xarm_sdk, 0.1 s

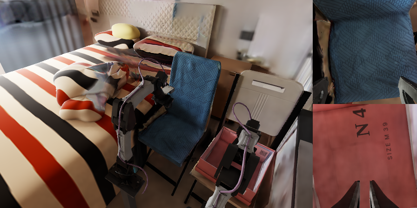R 371 -279 167, 37 -9 -93, -30 -95 -2, 10. L 411 212 283, 50 -12 -86, -21 -98 1, 78. Camera -329 -175 911, 68 42 -60, 52 -85 0
right.set_servo_cartesian([371.3, -279.1, 166.6, -178.7, -22.2, -17.7])
right.set_gripper_position(98)
left.set_servo_cartesian([411.0, 212.3, 282.7, 179.4, -30.6, -12.0])
left.set_gripper_position(743)

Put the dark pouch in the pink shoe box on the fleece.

right.set_servo_cartesian([366.5, -269.3, 161.8, -180.6, -20.7, -10.3])
right.set_gripper_position(88)
left.set_servo_cartesian([413.0, 254.3, 295.9, 179.6, -32.8, -3.7])
left.set_gripper_position(751)
